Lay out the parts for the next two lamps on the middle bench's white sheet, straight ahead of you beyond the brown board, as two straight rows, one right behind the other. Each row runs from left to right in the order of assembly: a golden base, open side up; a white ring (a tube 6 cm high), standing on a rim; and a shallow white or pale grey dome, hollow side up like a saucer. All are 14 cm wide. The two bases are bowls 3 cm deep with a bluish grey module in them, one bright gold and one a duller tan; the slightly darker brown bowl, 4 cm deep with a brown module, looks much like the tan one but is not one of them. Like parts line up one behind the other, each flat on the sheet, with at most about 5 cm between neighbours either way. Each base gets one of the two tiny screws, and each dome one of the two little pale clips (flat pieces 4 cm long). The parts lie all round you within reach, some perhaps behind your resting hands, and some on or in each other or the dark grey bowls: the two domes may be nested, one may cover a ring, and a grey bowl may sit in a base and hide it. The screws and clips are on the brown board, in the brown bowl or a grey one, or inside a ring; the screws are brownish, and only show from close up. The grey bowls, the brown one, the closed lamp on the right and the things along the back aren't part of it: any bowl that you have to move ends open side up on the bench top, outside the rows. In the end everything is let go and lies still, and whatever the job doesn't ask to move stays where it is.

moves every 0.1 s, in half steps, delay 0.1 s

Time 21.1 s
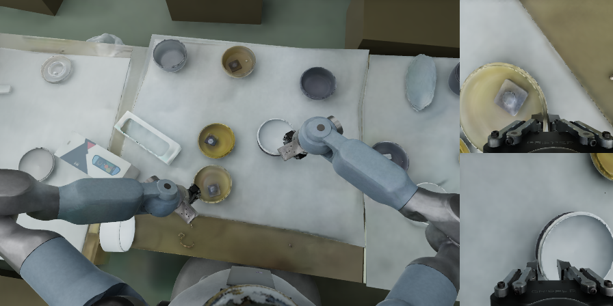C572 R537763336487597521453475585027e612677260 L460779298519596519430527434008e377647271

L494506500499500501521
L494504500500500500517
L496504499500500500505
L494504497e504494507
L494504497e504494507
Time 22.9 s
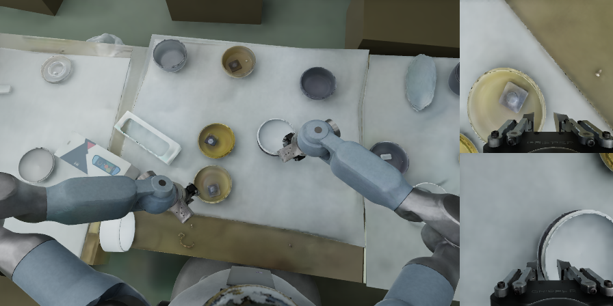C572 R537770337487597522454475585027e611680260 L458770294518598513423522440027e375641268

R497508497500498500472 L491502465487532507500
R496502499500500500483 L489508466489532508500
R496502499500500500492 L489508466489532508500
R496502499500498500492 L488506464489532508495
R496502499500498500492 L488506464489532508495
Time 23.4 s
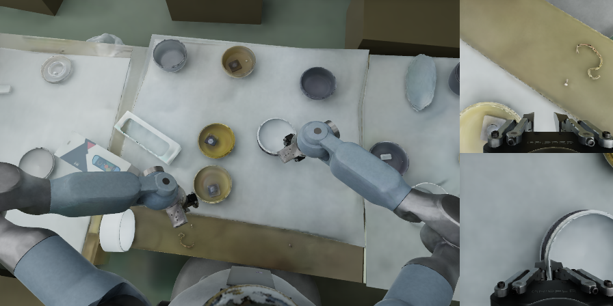C572 R537772337487597522453475585008e611680259 L456771284513599497408511463027e378638273

R497474500 L491506470491526506495
R499454499 L492504480493518504500
R499444504 L493504484496514504500
R501454504 L496502490497510503500
R500462503 L496502487494510503500
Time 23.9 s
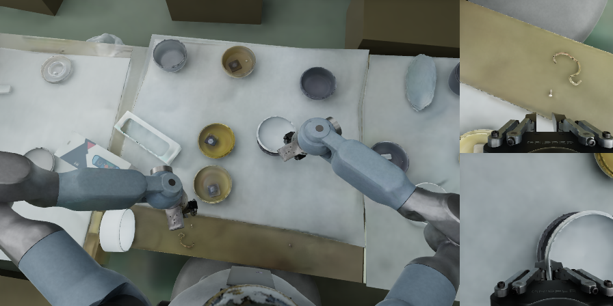C572 R537765336487597521453475584008e612678260 L454772278507599489402505480022e382636277

R501470504 L497502489496508501500
R501482504 L497506491497508503500
R503492503 L496510487497510503500
R503496500 L496510487497510503500
R503496500 L496510487496508501500
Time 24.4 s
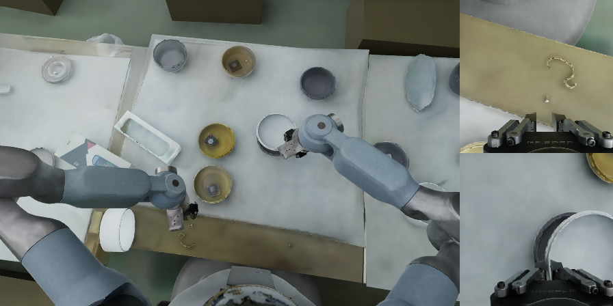C572 R537760336487597521453475584008e613676260 L453774276504599486401502487022e384637280

L496510490496508501500
L495510489497508503500
L496508490497508503500
L497504491
L497502497
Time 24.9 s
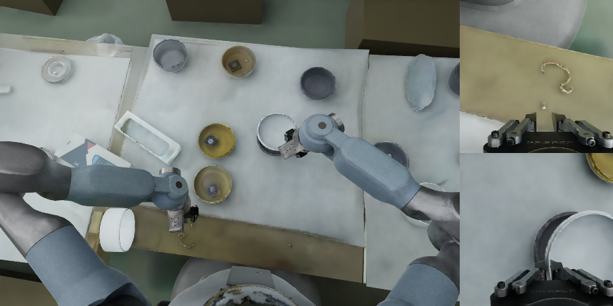C572 R537760336487597522453475584008e613676260 L452775274502599483400501493022e387638282

hold
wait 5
R513504473 L501518496500498500500
R526506447 L500534492
R526510441 L500536492500496500500
R521510438 L500526494
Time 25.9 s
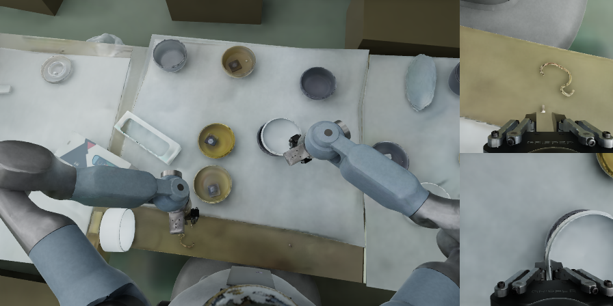C572 R541760330487597522453475585008e617675255 L452780272502598483400500493022e388640283

R525510434 L500520497
R525512437 L501516499
R521510438 L500512500
R522510434 L501508501
R523512438 L501506501
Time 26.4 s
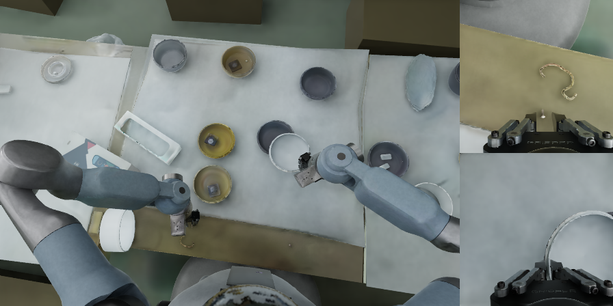C572 R548762316487597522453474585008e625672243 L452784271502598482400500492022e389643285

R523514438e525498442 L501504501500500500478
R525516434e523496438 L501502501500500500478
R522516437 L503502503501500499487
R521520441 L503500500501500499495
R523526438 L503500500500498500495
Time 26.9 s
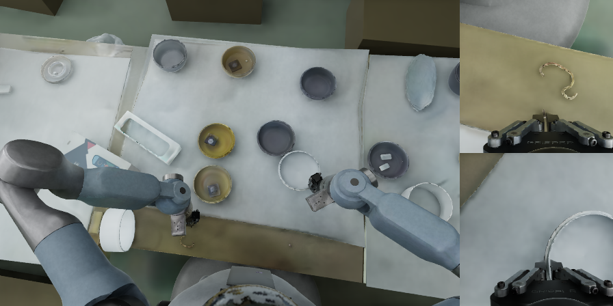C572 R555765301487597522453474585008e632670229 L452785271501598483400500493006e390643285

R522528437 L501500501500498500495
R516542451
R512558461
R512556466
R509534480 L501480501
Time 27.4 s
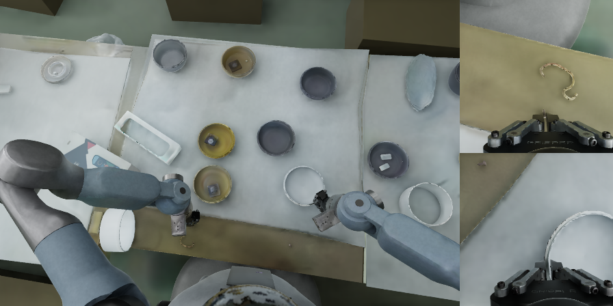C572 R559774290486597522453474584008e634667221 L452785271501598483400500492006e390643285

R504516493 L501464501
R500510497e497510491 L503460500
R499510496e499510493 L501468499
R496508496 L501474499
R496506499 L500478497
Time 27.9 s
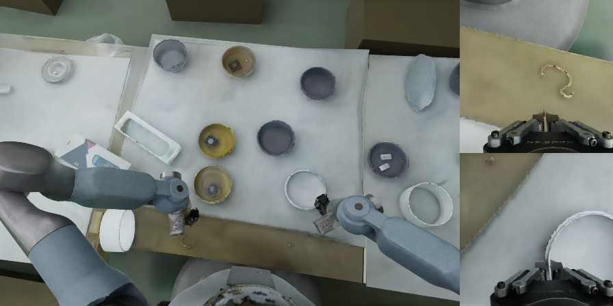C572 R561778288487597522453475585008e634669219 L452778272502599483400500492006e387639282

R496506499 L501482496
R499506499 L500484497
R497506497 L500486497
R497508497 L500486497
R496506499 L499486496
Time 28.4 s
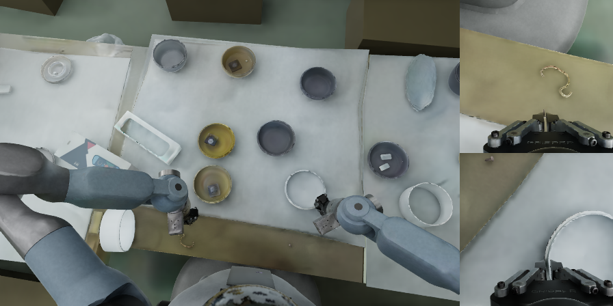C572 R560778288487597522453475585008e634669219 L452774272502599483400500492006e386637281

R499504499500500500520 L499492496
R500504500500500500520 L499496496
R500504500500500500517 L499498496
R499504499500500500505 L499498496
L499498496
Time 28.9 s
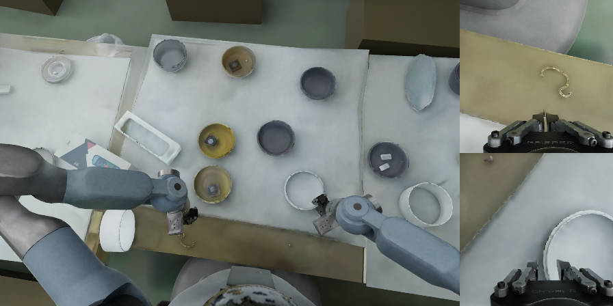C572 R560779288487597522453475585027e634669220 L452773272502599483400500492006e385636280

L499498496
hold
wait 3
R498476507 L512496527500490500495
R494450514 L523492555500480500495
R493434524 L529490578503476500495
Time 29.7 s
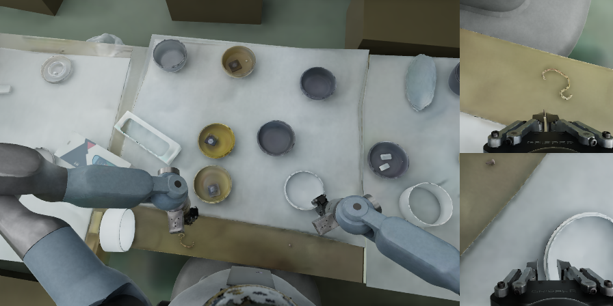C572 R560777288487597521453475585027e634670220 L454772273502598481401500487006e386636281

R484456541500500500500 L527492580503476500495
R475478558 L527494580504476499495
R471488565499500499500 L527496577503476500495
R476492565 L526498572503474500495
R475494569497502497500e467542555 L530498577503474500495
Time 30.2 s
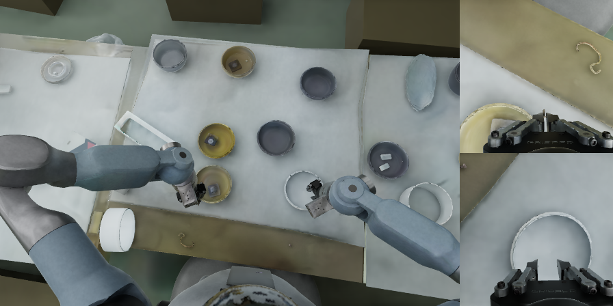C572 R554769299487597520452477585027e630673229 L461770291506598483406500466006e390636285

R475494566e464538552 L526500572503476500495
R474494568497500500500 L529502575503476500495
R478494566 L527502574500474500495
R476492568499502499500 L527502574501474501495
R474494565497502497500 L519528560503482500495
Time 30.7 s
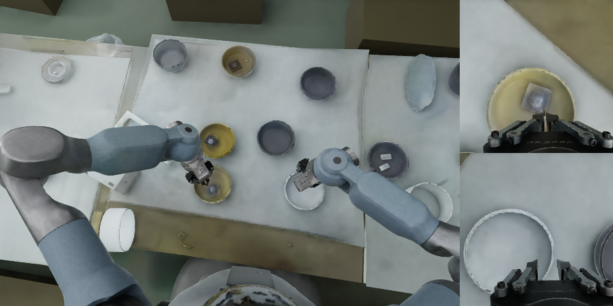C572 R547769315489598517452480585027e622680243 L468770308510598485416500445006e396639290

R475494566 L515550538501488499495
R478496561497500497500 L508556523500490500495
R491498534 L505532517
R490498530 L504514510
R491498528e485484531 L504506507
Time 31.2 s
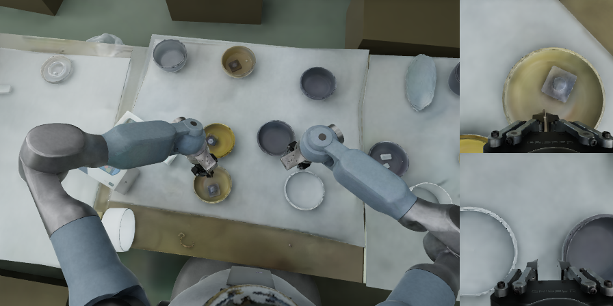C572 R541768328490598515452482586027e613683255 L470779315511598486421500438006e402645294

R487496530e484482535 L506506503
R497496528 L506506503
R495498521499500499500 L504506501
R493496515 L503504503
R494496514 L503502503
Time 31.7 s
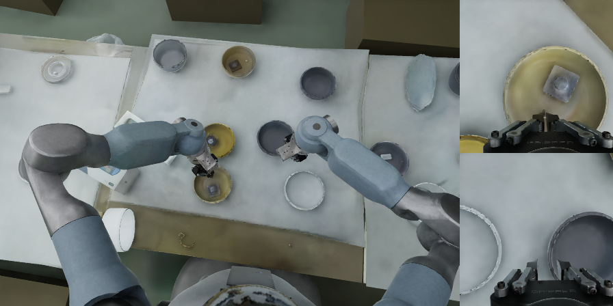C572 R538768334491598515452483586027e609681261 L470780315511598486422500438006e402646294

R496498513e494482520 L504502504
R497498511e494480520 L504504504
R500496514 L503504503
R498498507 L501504501500500500514
R497498503 L503504503500500500512
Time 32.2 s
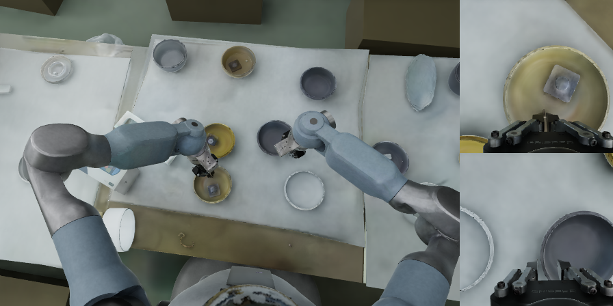C572 R537768336491599514452483586027e608678264 L470781316511598486422500438006e402646294

L503502503500500500510
R499496501e500488508
Re500488508
R503496503
hold
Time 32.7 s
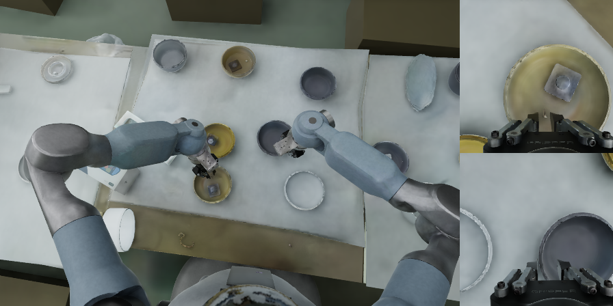C572 R537767336491599514452483586027e608677265 L470782316511598487422500438017e403646294

hold
hold
hold
hold
hold
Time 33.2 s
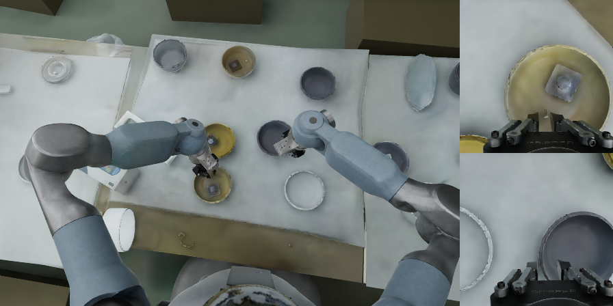C572 R537767336491599514452483586027e608677265 L471781316511598486422500438017e403646294

hold
R500510500497500500500 L497470497
R501522501 L493440496500500503500
R499528501 L494428500
R497532497 L479444484496496513500
R499534499 L457460467493494524500
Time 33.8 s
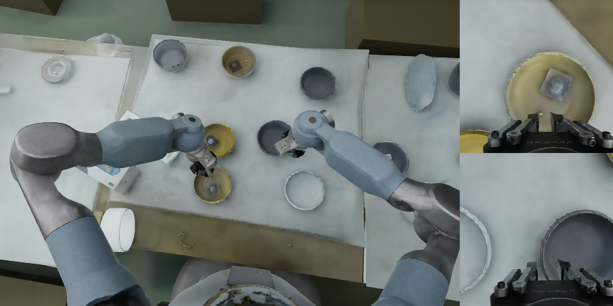C572 R537771337491599514452484586027e607678265 L469771314508599485422497437017e400641293

R499530499 L461474468494496523500
R499524499 L457480464493494521505
R497520497 L445482458490494527505
R499518499 L455486465493496524500
R497510497500500500472 L457486467494496523500
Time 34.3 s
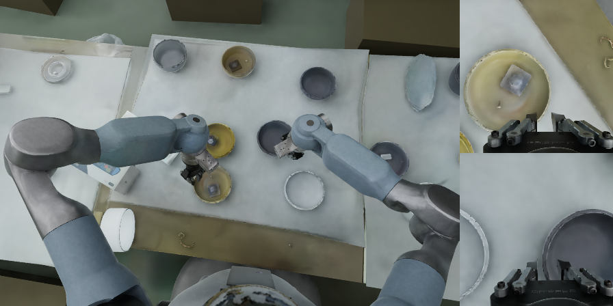C572 R537777337491599513452484586027e605680265 L457765305488597478428476434021e402635293

R496504499500500500472 L445484458493494527500
R496502499500500500483 L455488465493494521500
R499502499500500500492 L457488464491494523500
R497502500500498500492 L445484461491492528500
R497502500500498500492 L455486468494496523500e532474513
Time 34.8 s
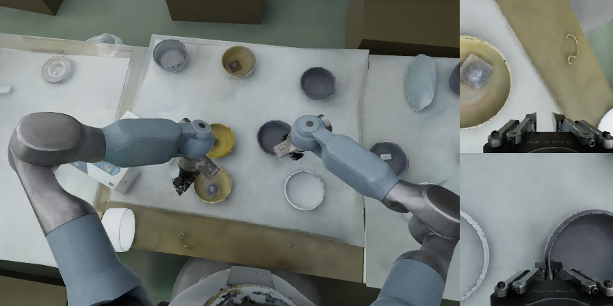C572 R537777337491599513453484587008e605681265 L445761296470590469439457433021e406633295

L454486467494496523506e539470515
L443482461491494528506
L451486467493494524505
R499472499 L459490473494496520500e541480513
R499442499 L457488470493494521500e552476516
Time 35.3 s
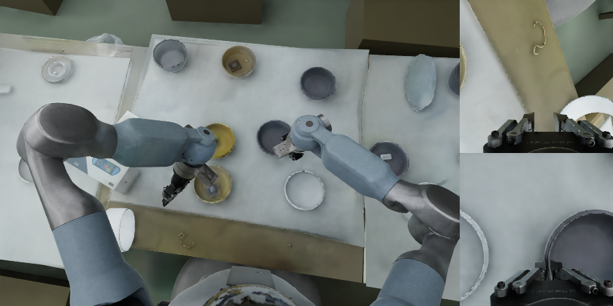C572 R537777336491599513452484586008e605680265 L435758286454580461453441434027e413629299

R500418506 L448484472494496525500
R501440507 L463490483497496517500
R501474504 L462490473494496520505
R501494499 L447484460491494528505e559490515
R503496500e506482506 L454488464493494524500e568484515
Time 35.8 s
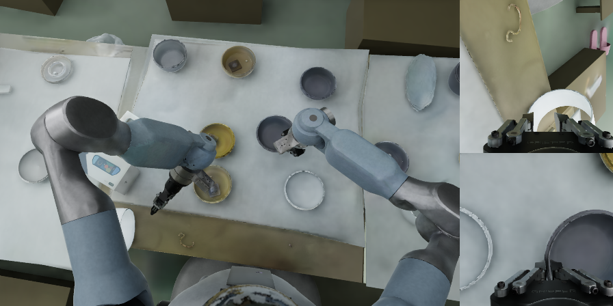C572 R537766337491599513452484586008e607676265 L425755279442568454468430437030e422626301

R503496500e504478507 L447484474495496524500
R507496504 L447482471493494524500
R506496503 L452486465491494523500e545508509
L472494483497498514500e547498508
L473492490498500513500
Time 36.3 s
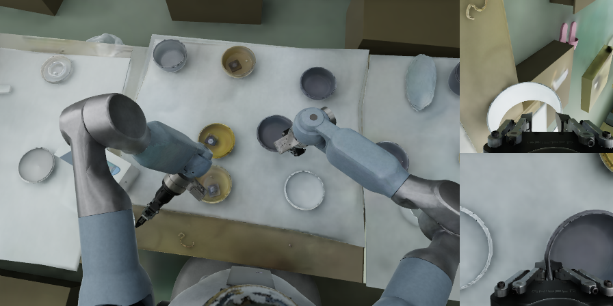C572 R537766337491599513452484586008e608674266 L414751270433552447485421441032e434627304

L473492484497498511500
L473492484497498511500
Re503484506 L479494487497498511500e532504505
Re501484507 L482494490498498510500e537502503
L482496496498500507500
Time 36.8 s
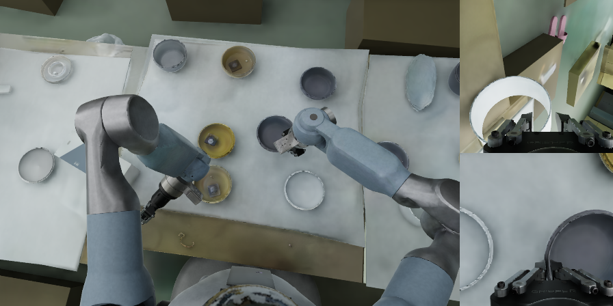C572 R537766337491599513452484586008e608673267 L410750266430545445493418443032e440628305

L483496494500498506500
L487496493497498506500
L486494491498498507500e518504502
L487496493e520502500
L490498498
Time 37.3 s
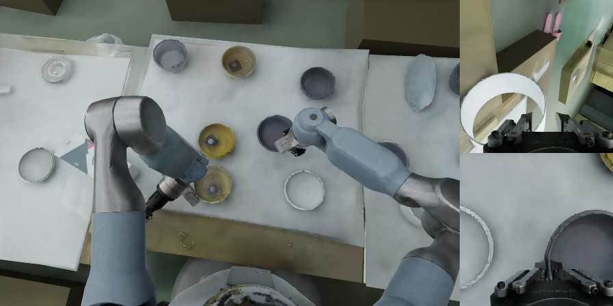C572 R537766337491599513452484586008e608672267 L407749265429541443497417444032e444629306

L494498500
L496498501
L496498501
L496498501
hold
hold
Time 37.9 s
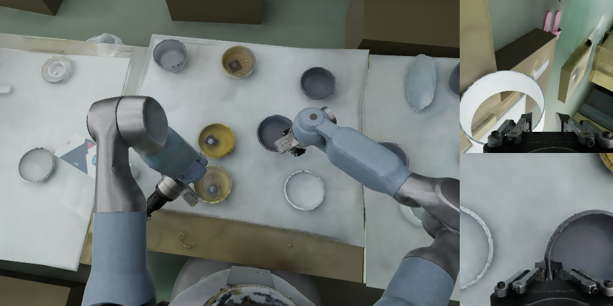C572 R537766337491599513452484586008e609672267 L406748265428540443498417444032e444629306

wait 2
R528502509500510500492 L487506490
R558502516500520500492 L475512480499500501500
R573504521500524500492 L468514473
R569504519500522500492 L471514473
R568504518500522500492 L471514473
R568504518500524500492 L469514474497498500500
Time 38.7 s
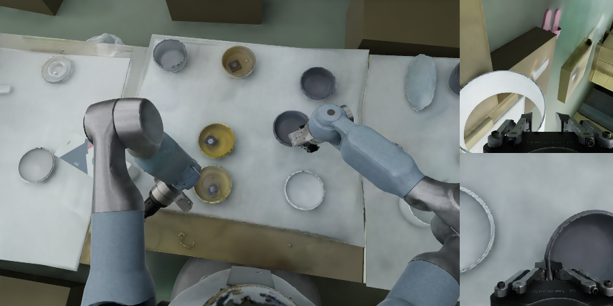C572 R551766341493599515467484593008e613671263 L400752260428540443498417444032e442632306

R568506518500524500492 L478510480497498500494
R569506519500522500492 L485508487500500500494
R569504519500522500492 L489506491
R570504521500524500492 L492502494499500501473
R569506519500524500492 L496500499499500501474
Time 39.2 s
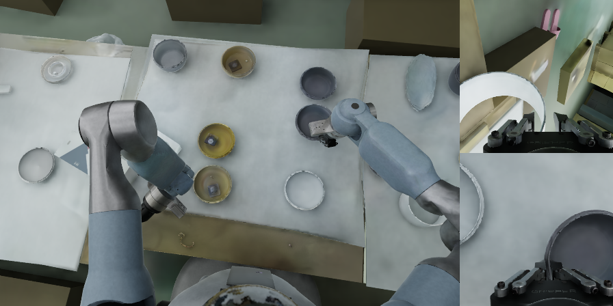C572 R568767346497599516486484598008e616670259 L396754256429540442498417445022e438634306

R570506518500522500492e504512487 L499500501500500500484
R570506518500522500492e503514489 L500500500501500501495
R572506517499524501492 Le510500502
R572506517497524500492
R573504518499524499492
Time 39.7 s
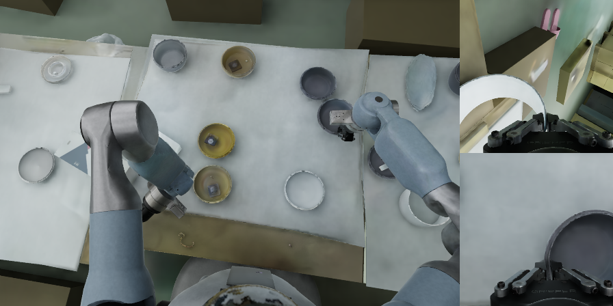C572 R585767351500599517506483598008e617672257 L396754256429540442499417444005e439634306

R569504519500524500492
R565502521500522500492
R568502521500522500492 L499470499
R565502521500522500492 L499440499
R569502522500524500492 L501424501
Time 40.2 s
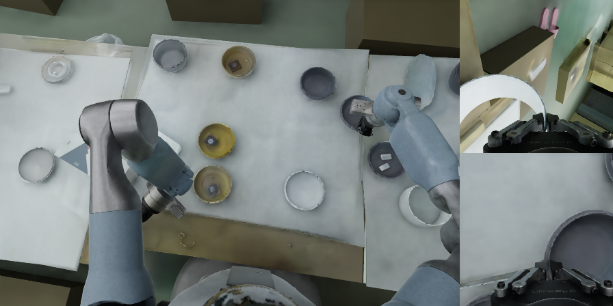C572 R603768355503599516526484595008e617672258 L396750256428539442499417445005e439632306

R568502524501524501492e484512513 L501454501
R569502522501524501492e481512515 L500486500
R563506514499522501492
R538506508497512500492
R525512509500508500492
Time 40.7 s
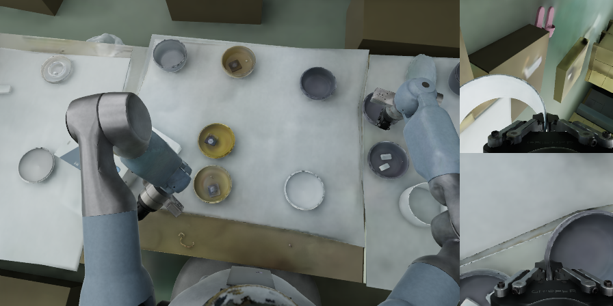C572 R620769360506599515544484589008e613673261 L396743256428539442499417444005e439623304

R521522507500508500492
R524526505500508500492
R518524504499506501492
R513520502499506501492
R510514504
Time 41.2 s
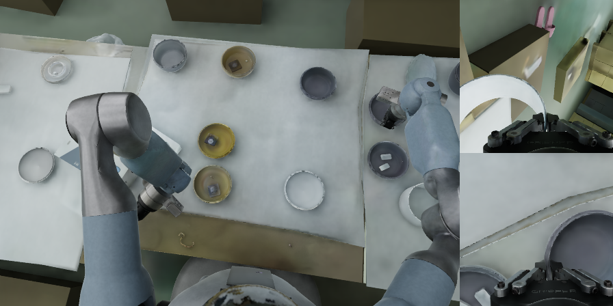C572 R625773362507599515549484586008e609674265 L396743256428539442499417444005e439623304

R508508503500504500492
R503510503
R497512503
R494512503
R494512500
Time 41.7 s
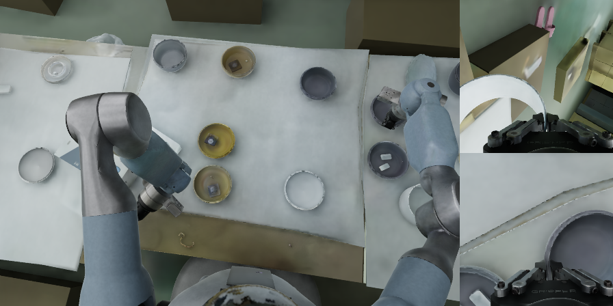C572 R627776362508599514551483584008e607675267 L396743256428539442499417444005e439623304

R496510499500500500520
R496508499500498500520
R493506498499498501517
R496506499499500501505
R496504499
